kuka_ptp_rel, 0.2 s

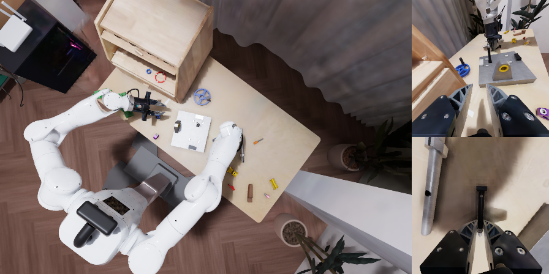R joints 1 -81 -67 -41 -90 -37 -45, 536 -193 17, -2 -2 -100, -82 58 0, 11. L joints 68 -28 -50 -97 -32 9 -40, 461 154 125, 42 -72 -55, -90 -38 -19, 25. Camera 429 -148 1280, 4 3 -100, 58 -81 0

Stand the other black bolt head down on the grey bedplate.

R: PTP_REL {A1 1.93, A2 0.44, A3 0.09, A4 -2.37, A5 0.14, A6 -0.51, A7 0.41}
R: GRIP(0.0)
L: GRIP(25.9)
